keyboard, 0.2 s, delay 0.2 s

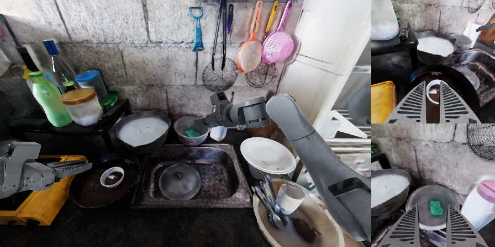R 84 419 622, -35 58 73, 90 0 44, 68. L -376 448 365, 37 59 72, 91 -7 -41, 31. Base. Camera 625, 0 58 82, 100 0 0

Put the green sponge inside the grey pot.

esc
